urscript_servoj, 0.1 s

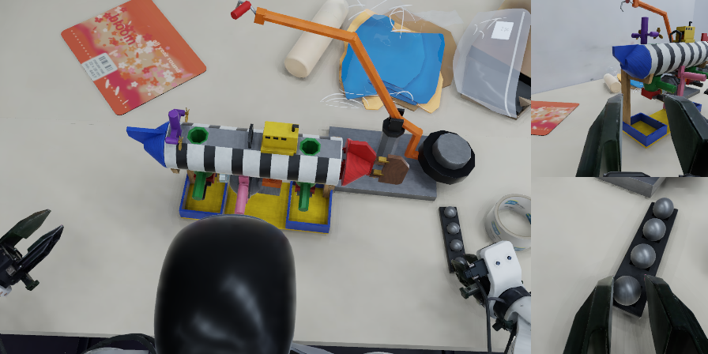R joints 5 -54 -12 25 40 -2 51, 249 -336 24, 78 36 -51, 42 -91 -1, 19. L joints 8 47 40 7 -61 0 -78, 224 275 190, 69 -69 21, -70 -71 0, 28. Camera -101 -28 893, 50 1 -87, 3 -100 0
servoj([0.0884, -0.9404, -0.2149, 0.4410, 0.6924, -0.0305, 0.8954]) # right
rq_move(194) # right
servoj([0.1468, 0.8219, 0.6931, 0.1164, -1.0604, 0.0015, -1.3527]) # left
rq_move(169) # left

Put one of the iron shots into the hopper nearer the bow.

servoj([0.1992, -0.9490, -0.2831, 0.2595, 0.7538, -0.0138, 0.8578]) # right
rq_move(208) # right
rq_move(168) # left
